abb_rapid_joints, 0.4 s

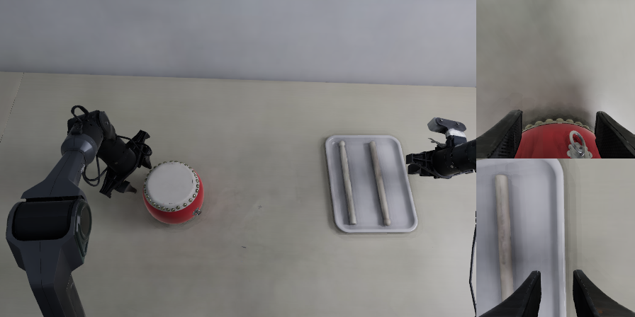R joints -17 125 -89 25 55 -31, 452 -367 63, 23 30 -93, 4 -96 -29, 25. L joints 5 123 -85 -15 60 -50, 410 296 57, 2 -22 -98, 90 -43 11, 57. Camera -10 57 944, 47 1 -88, 4 -100 1
T_ROB_R: MoveAbsJ [-16.9,124.6,-89.3,25.5,55.1,-31.3], vmax, fine, tool0;
T_ROB_R: g_MoveTo 24.9;
T_ROB_L: MoveAbsJ [5.4,122.5,-85.2,-15.3,59.6,-50.2], vmax, fine, tool0;
T_ROB_L: g_MoveTo 56.8;

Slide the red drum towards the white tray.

T_ROB_R: g_MoveTo 25.0;
T_ROB_L: MoveAbsJ [-1.6,117.8,-76.7,-17.4,55.5,-55.4], vmax, fine, tool0;
T_ROB_L: g_MoveTo 57.6;
